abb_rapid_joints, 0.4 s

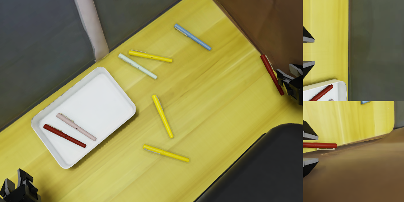R joints 73 -8 -26 -139 -29 24 -9, 125 -422 85, 62 -30 -73, -29 -95 14, 31. L joints 27 21 17 -138 35 63 10, 357 322 115, 71 -1 -71, 0 -100 1, 31. Camera 169 37 857, 17 -14 -98, -63 -77 0
T_ROB_R: MoveAbsJ [72.6,-7.6,-25.8,-139.2,-28.8,24.1,-9.5], vmax, fine, tool0;
T_ROB_R: g_MoveTo 31.5;
T_ROB_L: MoveAbsJ [26.7,21.3,17.4,-137.9,34.8,63.2,9.7], vmax, fine, tool0;
T_ROB_L: g_MoveTo 30.7;

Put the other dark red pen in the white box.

T_ROB_R: MoveAbsJ [70.1,-8.1,-24.1,-135.3,-27.1,22.7,-9.2], vmax, fine, tool0;
T_ROB_R: g_MoveTo 32.1;
T_ROB_L: g_MoveTo 30.1;
